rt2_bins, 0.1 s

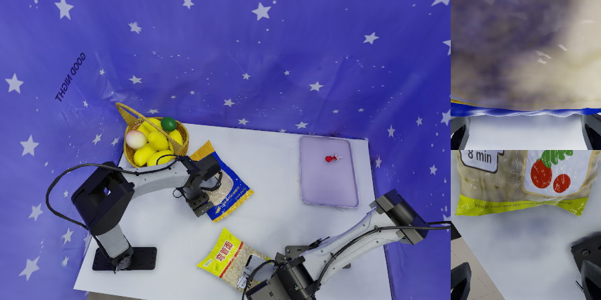R -79 -162 82, 0 0 -100, 90 -44 1, 94. L 189 94 16, -3 4 -100, -78 -62 0, 98. Camera -107 -30 900, 50 1 -87, -1 -100 -2

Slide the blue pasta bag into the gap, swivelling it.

0 128 128 128 128 128 128 13 135 121 128 128 128 119 0
